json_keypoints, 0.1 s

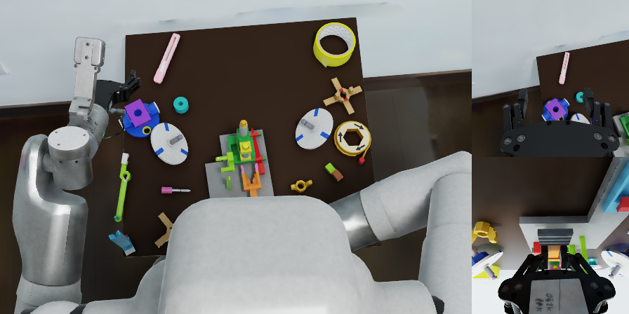R 266 -26 59, 49 6 -87, -11 99 0, 14. L 463 238 305, 80 -8 -59, -12 -99 -2, 70. Camera 10 23 1291, 28 -1 -96, -3 -100 0
{"right": {"points": [206.4, -32.8, 163.2, 267.6, -43.0, 59.1, 263.8, -9.3, 59.1]}, "left": {"points": [366.3, 248.3, 375.1, 457.4, 193.5, 303.6, 468.2, 282.6, 305.5]}}

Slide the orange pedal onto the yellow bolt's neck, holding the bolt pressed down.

{"right": {"points": [208.5, -27.8, 162.8, 269.8, -30.8, 59.2, 267.4, -11.0, 59.1]}}
